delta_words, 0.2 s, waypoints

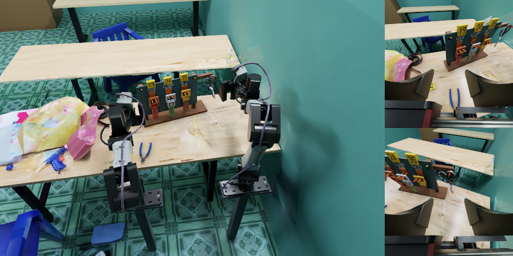R 162 747 991, -53 12 84, 84 -1 54, 86. L -262 754 831, 8 9 99, 100 0 -8, 87. Camera 974, 0 72 70, 100 0 0

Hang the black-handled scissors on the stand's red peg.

R left 8 up 12 near 7 tipaway 1 ccw 3 tipleft 2 open 1 L down 1 tipaway 0 open 1
